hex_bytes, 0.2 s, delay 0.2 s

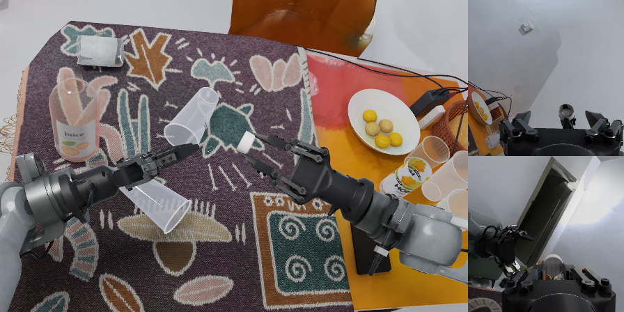R 174 564 334, -93 -1 38, 33 -49 81, 31. L 96 591 333, 87 -28 40, -5 -86 -50, 89. Camera 865, 23 85 47, 97 -26 0

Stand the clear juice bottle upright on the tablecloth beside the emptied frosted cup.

7FE7FB800800800800FFF8C5677682AE885FAB1000
